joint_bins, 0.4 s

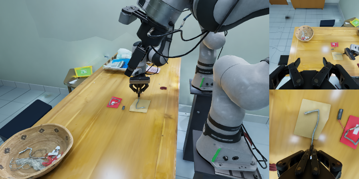R joints 8 23 18 -139 -21 160 -63, 417 -71 14, 0 0 -100, 96 29 0, 4. L joints 9 -64 4 -164 -2 127 10, 345 365 386, 46 0 -89, 2 -100 1, 89. Camera 203 850 603, 22 -84 -50, -97 -25 0

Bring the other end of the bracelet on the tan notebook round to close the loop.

141 121 119 120 140 131 184 0 128 128 128 128 128 128 128 255
